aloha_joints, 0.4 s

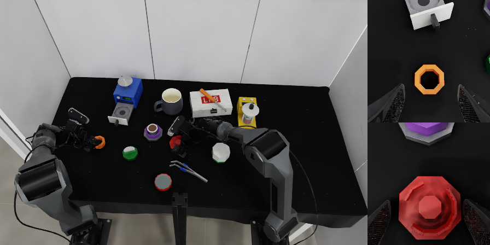R joints 37 113 -68 30 24 -51, 332 13 13, 23 48 -85, 90 -44 0, 82. L joints 27 80 -43 -45 44 87, 306 343 78, 49 -29 -82, -50 -87 0, 62. Camera -243 -19 961, 58 1 -81, 2 -100 0
[0.468, 1.401, -0.753, -0.778, 0.776, 1.519, 0.62, 0.644, 1.968, -1.194, 0.523, 0.424, -0.898, 0.82]

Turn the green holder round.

[0.323, 1.330, -0.761, -0.613, 0.762, 1.241, 0.75, 0.630, 1.909, -1.170, 0.503, 0.452, -0.882, 0.83]
